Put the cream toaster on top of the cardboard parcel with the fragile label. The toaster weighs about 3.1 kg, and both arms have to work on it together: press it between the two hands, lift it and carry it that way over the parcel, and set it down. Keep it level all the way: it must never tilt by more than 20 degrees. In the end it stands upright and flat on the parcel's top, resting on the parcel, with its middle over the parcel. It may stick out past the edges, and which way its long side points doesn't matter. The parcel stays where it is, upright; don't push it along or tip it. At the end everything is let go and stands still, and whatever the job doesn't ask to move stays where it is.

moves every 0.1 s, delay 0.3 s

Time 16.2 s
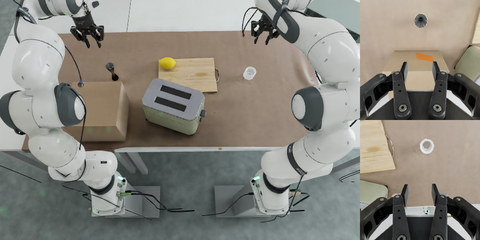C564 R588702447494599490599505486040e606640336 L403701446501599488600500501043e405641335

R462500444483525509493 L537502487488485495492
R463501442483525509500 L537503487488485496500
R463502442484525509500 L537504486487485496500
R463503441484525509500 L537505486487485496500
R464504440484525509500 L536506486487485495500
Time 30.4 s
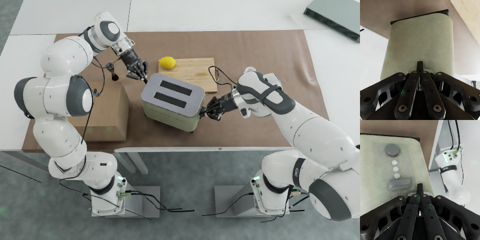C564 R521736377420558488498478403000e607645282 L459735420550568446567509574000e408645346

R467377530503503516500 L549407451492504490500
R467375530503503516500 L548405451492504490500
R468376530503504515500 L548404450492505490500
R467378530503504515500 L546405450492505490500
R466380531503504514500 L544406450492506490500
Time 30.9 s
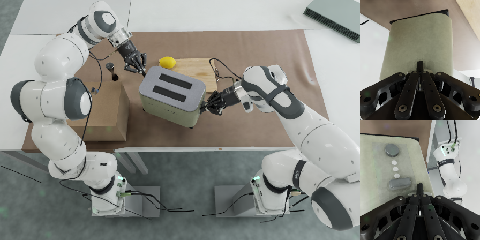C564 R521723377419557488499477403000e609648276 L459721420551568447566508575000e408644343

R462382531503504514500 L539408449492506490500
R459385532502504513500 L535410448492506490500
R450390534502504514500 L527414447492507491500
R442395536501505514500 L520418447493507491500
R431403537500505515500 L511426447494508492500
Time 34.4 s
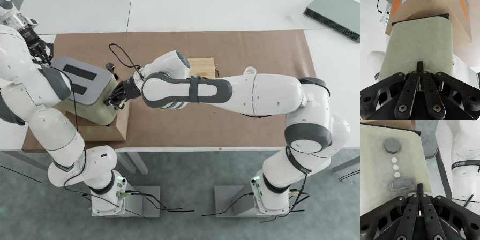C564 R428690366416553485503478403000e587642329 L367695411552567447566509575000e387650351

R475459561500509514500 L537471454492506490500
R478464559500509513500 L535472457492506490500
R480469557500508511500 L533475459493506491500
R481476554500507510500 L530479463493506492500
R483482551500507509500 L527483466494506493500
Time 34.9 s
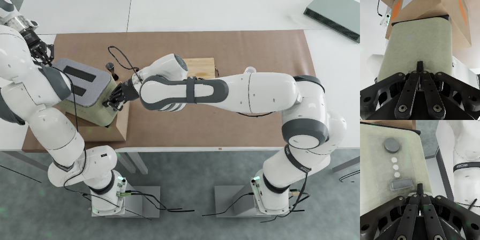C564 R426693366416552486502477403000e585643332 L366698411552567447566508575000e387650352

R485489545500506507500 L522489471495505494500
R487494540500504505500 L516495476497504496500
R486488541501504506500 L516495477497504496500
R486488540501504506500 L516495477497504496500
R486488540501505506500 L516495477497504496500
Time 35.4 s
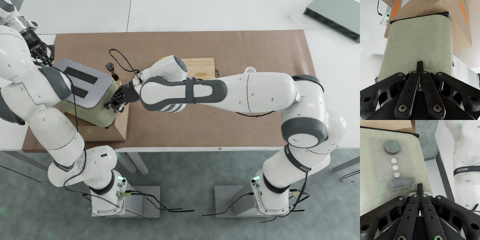C564 R427696365417554485502476403000e585643332 L366698411552567447566508575001e387650352

R486488540500505506500 L516495477497504496500
R486488540500505506500 L516495477497504496500
R486488540500505506500 L516495477497504496500
R486488540500505506500 L516495477497504496500
R486488540500505506500 L516495477497504496500
R489492529500503505500 L512496483498503497500
R493496518500502503500 L507498489499502498500
R498499508500501501500 L502499495500501499500
R502502498499500500500 L497500501501500500500
R508500494 L492501505
R511495493 L488501509
R522489489 L480498516
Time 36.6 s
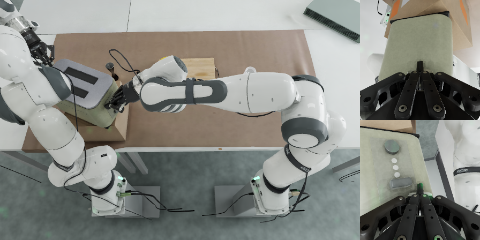C564 R427697365417554485502477403000e585643331 L366698411552566446566508574001e387650352

R533487484 L474494521
R536476485500500499540 L470486524501501499540
R536465489501500499540 L470480526501501499540
R529460496501500499540 L475476523502501499540
R522461502499501499540 L480475519502502500540
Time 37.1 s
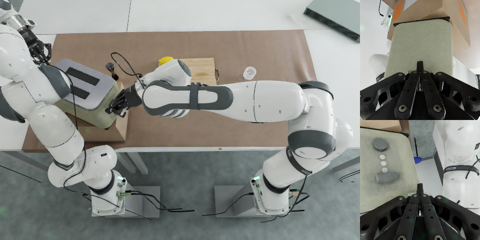C564 R432692357417553484503475403001e589641321 L361697414552566447565509575001e383654357

R515471507498501500540 L487480515502502501540
R509481510497501500540 L492484512502501502540
R505490512496500500534 L495492510502500502539
R503495512496500500521 L497496508501500502526
R502497512496499500508 L499498506501499502514
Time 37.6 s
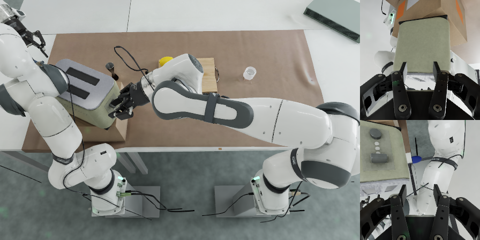C564 R438679352417554487502479402060e595640306 L355689418554565446566507575055e375665366

R501497511496499500500 L500499505e496506503
R501497511496499500500 L501499505
R501497511497499500500 L501498504
R500497510 L501498504
R499498506 L500499503
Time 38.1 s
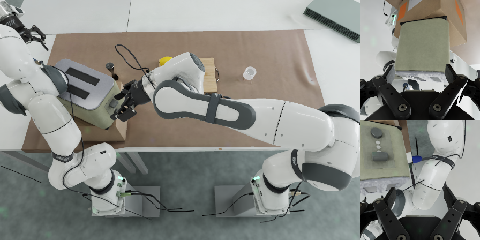C564 R439678353417554487502479402088e595640305 L354688419552565446567508574088e371671370

R497499502
R496500500
R497501499
R497501499
R498501498
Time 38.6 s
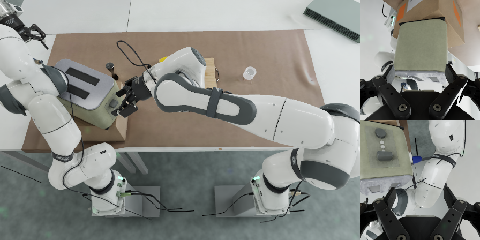C564 R440676356417554486502477403088e595640306 L354687420552567447566508575088e371671370

R498501498
R499500497
R499500497
hold
hold
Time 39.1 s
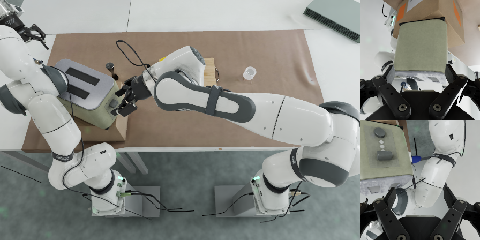C564 R439677356417554485502476403088e595639307 L354687420552567447566508575088e370672370

hold
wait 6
L499495495501498499500
L497490490502497499500
L495481480503493498500
L494474471505491498500
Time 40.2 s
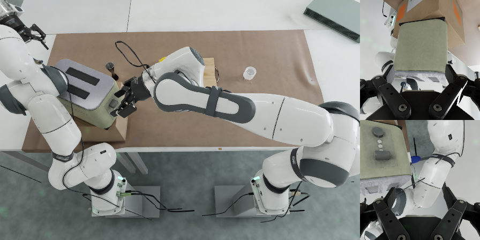C564 R439677355417554484503476403088e595639307 L354687420552567447566508575088e370671370

L496471463506489497500
L499472459507488496500
L503478461507489496500
L506485464506491495500
L508494472505493496500
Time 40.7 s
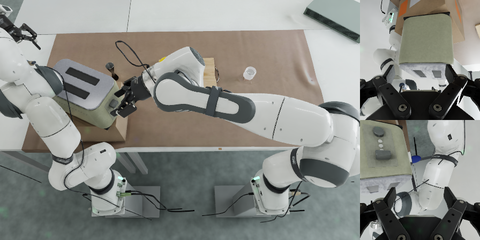C564 R439676355417554485503476403088e595639307 L351680413556568453560506580088e371664363

L508500480504495496500
L507505488503497497500
L505507493503499498500
L504507497
L503506498
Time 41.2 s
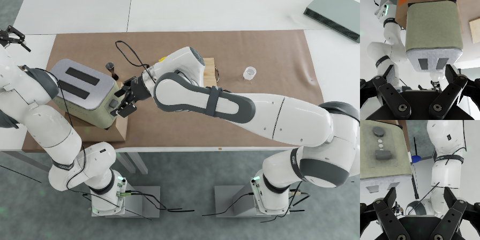C564 R439676355417554485503476403088e595639307 L351673402562569462551501586088e377653351

L503505498
L503505498
L503504497
L503504496
L502504497
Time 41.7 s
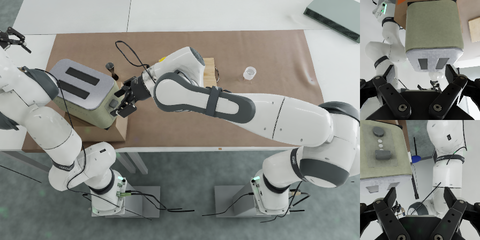C564 R439676355417554485503476403088e595639307 L352673402563568464550500587088e378651349

L500504498
L499504499
L498502500
L498501500
L497500500
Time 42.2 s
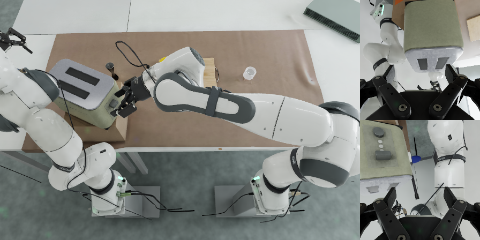C564 R439677355417554485503476403088e595639307 L353674401564568465550497586088e380649346

L497500500
L497500500
L497500500
L497500500
L498500500
L498499501
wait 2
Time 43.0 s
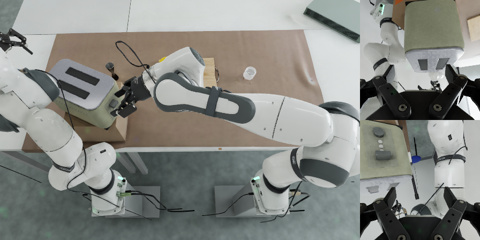C564 R439677355417554485503476403088e595639307 L353675401564568465550497586088e380649346

hold
hold
hold
hold
hold
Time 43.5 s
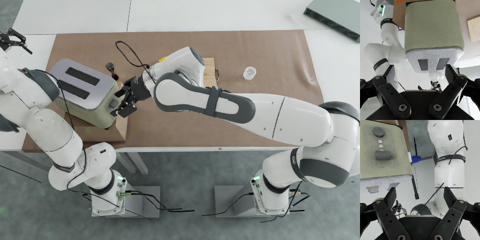C564 R439677355417554485503476403088e595639307 L353674401563569465550497586088e380649347

hold
hold
hold
L501499498
L501499498
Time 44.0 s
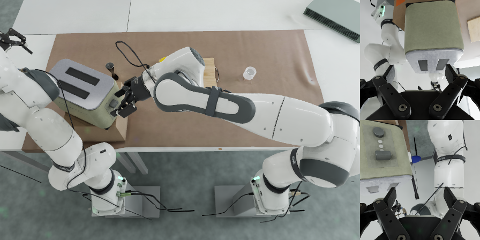C564 R439677355417554485503476403088e595639307 L352675402563569465550498586088e380650347

L501499498
hold
hold
hold
hold
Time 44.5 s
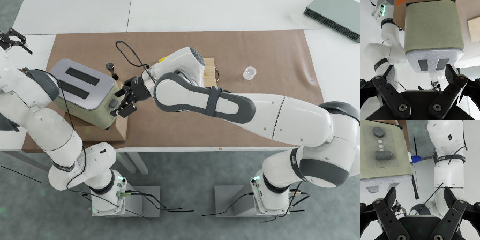C564 R439677355417554485503476403088e595639307 L353675401563569464551498586088e380650347

hold
hold
hold
hold
hold
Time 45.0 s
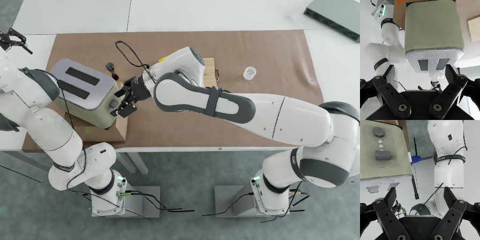C564 R439677355417554485503476403088e595639307 L353674401563569464551498586088e380650347

hold
hold
hold
hold
hold
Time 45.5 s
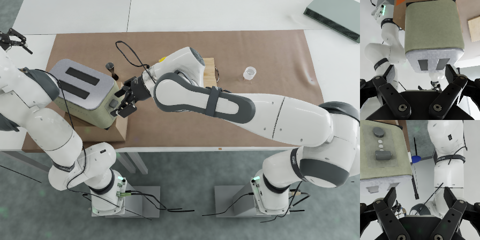C564 R439677355417554485503476403088e595639307 L353674401563569464551498586088e380650347

done
